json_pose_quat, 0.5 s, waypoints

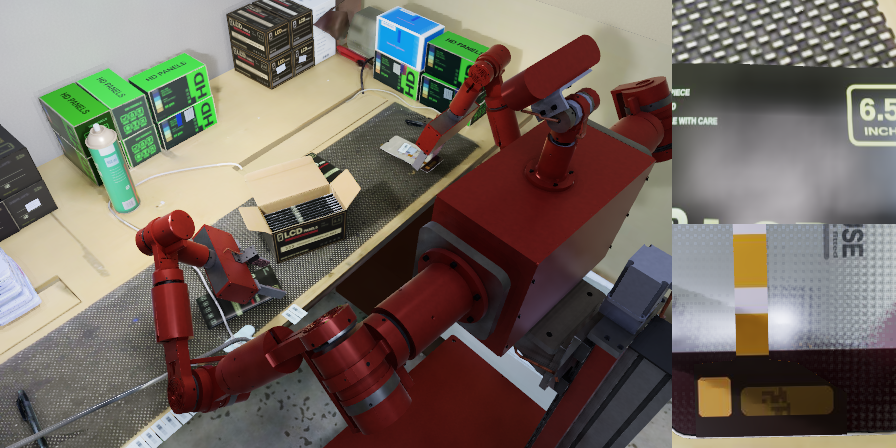R 428 -277 63, 34 3 -94, 10 -99 0, 73. L 397 246 37, -18 -65 -74, -96 27 0, 85. Camera -249 627 977, 52 -45 -72, -66 -75 0
{"right": {"position": [0.428, -0.277, 0.063], "rotation": [0.009, -0.984, -0.051, -0.171], "gripper": 0.073}, "left": {"position": [0.397, 0.246, 0.037], "rotation": [0.287, 0.564, -0.742, 0.222], "gripper": 0.085}}

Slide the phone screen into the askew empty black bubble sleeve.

{"right": {"position": [0.414, -0.268, 0.079], "rotation": [0.042, -0.958, -0.228, -0.168], "gripper": 0.032}, "left": {"position": [0.385, 0.228, 0.052], "rotation": [0.324, 0.523, -0.754, 0.231], "gripper": 0.044}}
